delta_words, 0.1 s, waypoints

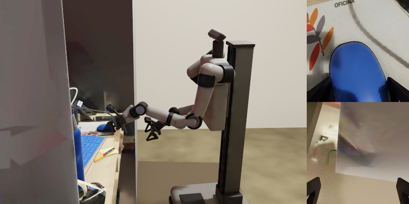R -42 1000 2092, -72 69 6, -14 -23 96, 89. L -257 802 1771, -78 57 27, 33 -1 95, 64. Base. Camera 821, 0 34 94, 100 0 0

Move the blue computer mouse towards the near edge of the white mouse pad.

R right 1 down 1 tipaway 0 L left 1 tipaway 0 close 13 B499500500
